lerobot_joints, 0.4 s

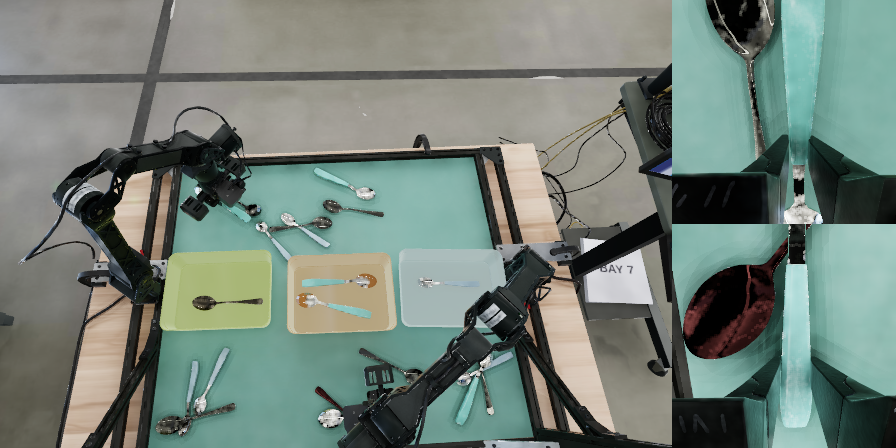R joints 38 142 118 -68 0 34, -294 -94 12, 1 -2 -100, 100 8 1, 18. L joints 55 103 60 -50 0 91, 241 296 35, -2 2 -100, -81 59 3, 12. Camera -254 4 988, 40 -2 -92, -5 -100 0
{"right_j1.pos": 38.0, "right_j2.pos": 141.5, "right_j3.pos": 118.4, "right_j4.pos": -67.6, "right_j5.pos": 0.0, "right_j6.pos": 34.0, "right_grip.pos": 23, "left_j1.pos": 55.0, "left_j2.pos": 103.0, "left_j3.pos": 60.5, "left_j4.pos": -49.6, "left_j5.pos": -0.4, "left_j6.pos": 91.1, "left_grip.pos": 15}

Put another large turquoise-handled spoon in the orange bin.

{"right_j1.pos": 38.0, "right_j2.pos": 141.5, "right_j3.pos": 118.4, "right_j4.pos": -67.6, "right_j5.pos": 0.0, "right_j6.pos": 34.0, "right_grip.pos": 0, "left_j1.pos": 43.4, "left_j2.pos": 96.2, "left_j3.pos": 72.1, "left_j4.pos": -67.1, "left_j5.pos": 0.9, "left_j6.pos": 74.0, "left_grip.pos": 0}
